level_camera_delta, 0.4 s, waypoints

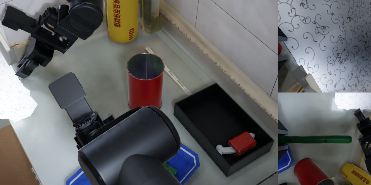R -78 673 479, -10 71 69, 86 -30 42, 18. L -320 809 779, -64 77 -2, -3 0 100, 24. Camera 829, 0 76 65, 100 0 0

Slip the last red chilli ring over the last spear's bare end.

R503499501502498502482 L499493499500499500476
